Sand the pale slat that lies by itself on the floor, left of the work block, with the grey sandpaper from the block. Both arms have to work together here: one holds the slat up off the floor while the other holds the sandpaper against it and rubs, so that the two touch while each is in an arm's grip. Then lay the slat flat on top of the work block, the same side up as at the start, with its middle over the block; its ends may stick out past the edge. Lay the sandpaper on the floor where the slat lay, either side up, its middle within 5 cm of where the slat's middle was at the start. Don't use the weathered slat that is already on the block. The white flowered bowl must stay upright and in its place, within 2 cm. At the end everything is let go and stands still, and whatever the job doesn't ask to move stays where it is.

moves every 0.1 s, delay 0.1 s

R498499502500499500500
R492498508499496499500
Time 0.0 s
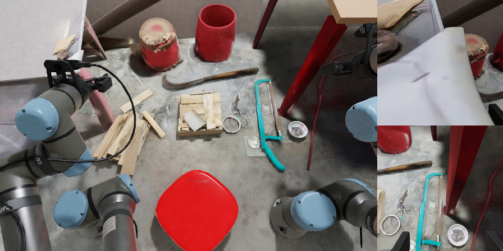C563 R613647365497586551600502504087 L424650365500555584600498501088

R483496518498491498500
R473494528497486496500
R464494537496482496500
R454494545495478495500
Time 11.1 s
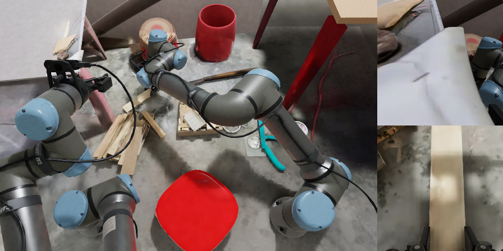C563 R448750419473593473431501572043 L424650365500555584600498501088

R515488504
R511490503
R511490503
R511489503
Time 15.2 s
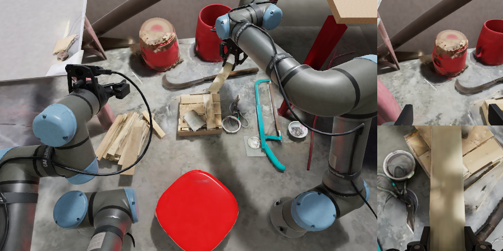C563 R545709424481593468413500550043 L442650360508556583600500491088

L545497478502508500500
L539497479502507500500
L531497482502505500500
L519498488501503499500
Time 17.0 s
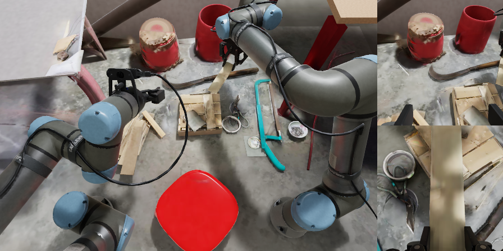C563 R545709424481593468413500550043 L467658358511565575599490494088

L532545520486483497500
L535550518487482499500
L538553516488481501500
L540557512491481503500
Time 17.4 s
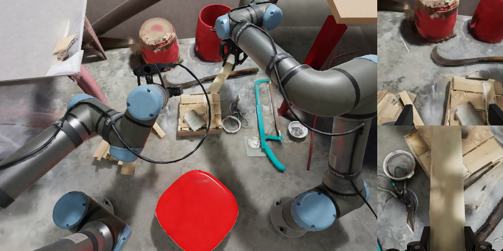C563 R545709424481593468413500550043 L479674366499577564598487518088

L541558508493481504500
L541560503496482505500
L540559500498483506500
L538558497501485506500
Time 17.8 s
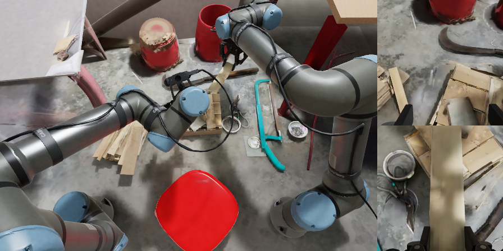C563 R545709424481593468413500550043 L493695369481581555591494541088

L534555494502487506500
L530551492504489506500
L526544491504491505500
L521537492504493504500
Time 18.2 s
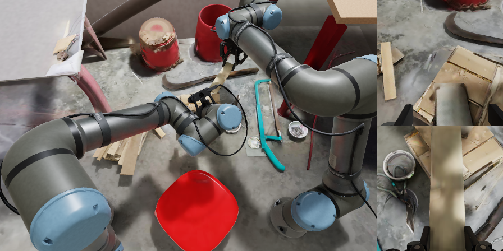C563 R545709424481593468413500550043 L506715367466578553583499555088

L515527494503495503500
L509517496502497502500
L504507498
L501502499
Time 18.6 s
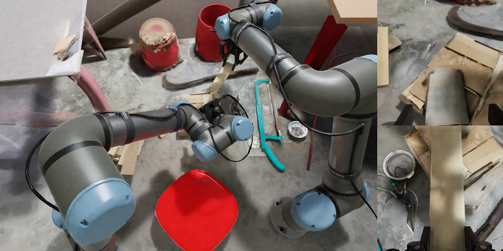C563 R545709424481593468413500550043 L511724366460575553580500560088

hold
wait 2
L496509505
L487528516500498500500
L476545526
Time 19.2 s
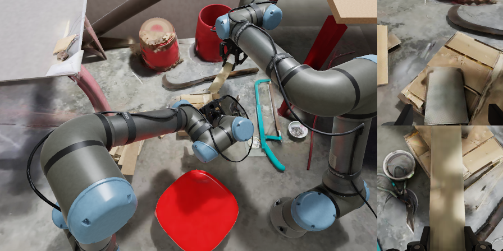C563 R545709424481593468413500550043 L510726366460575553580500560088

L475542524
L485523512
L495507503
hold
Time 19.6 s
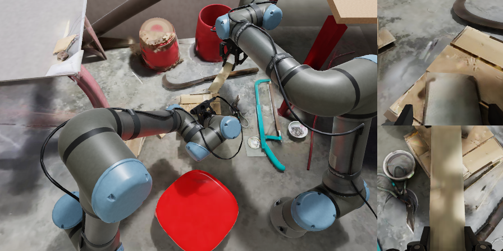C563 R545709424481593468413500550043 L504738373459574553579500562088

hold
hold
L500501500500499500460
L500501500500499500460
L500500500500499500460
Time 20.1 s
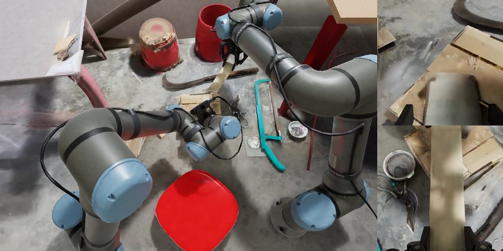C563 R545709424481593468413500550043 L503738373459575552578500562079

L500499500500500500460
L500499500500500500460
L500499500500500500460
L500499500500500500460
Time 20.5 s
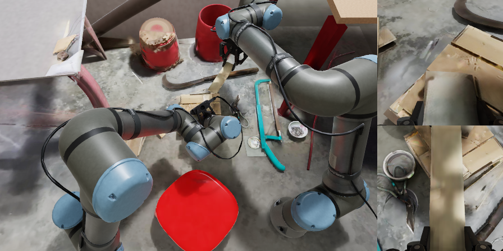C563 R545709424481593468413500550043 L503738373459575552578500562065

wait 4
L500494501
L500488501
L500483500
L500484500
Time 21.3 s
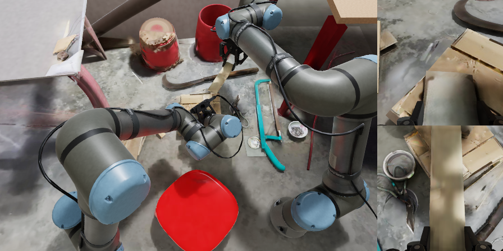C563 R545709424481593468413500550043 L503736373459575552578500562065

L500484500
L500484500
L500483500
L500486500
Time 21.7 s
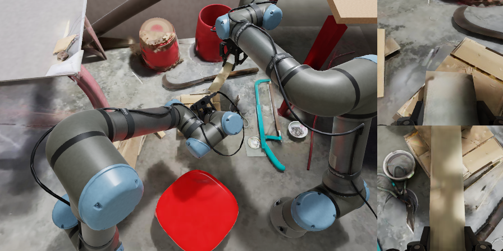C563 R545709424481593468413500550043 L503730373459575552578500562065

L501492500
L500498500
hold
hold
